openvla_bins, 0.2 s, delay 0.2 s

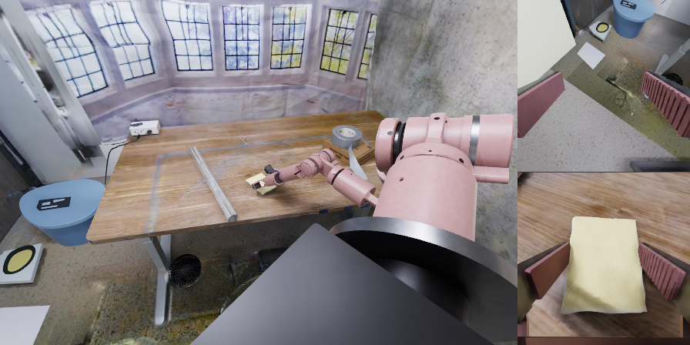R 10 40 1033, -42 16 89, 80 -40 45, 72. L -719 533 505, -52 18 84, 71 -46 54, 81. Base. Head -45 41. Camera 724, 0 -75 -66

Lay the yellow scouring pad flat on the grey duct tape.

136 107 119 129 130 131 211 128 128 128 128 128 128 255 128 128 128 128 128
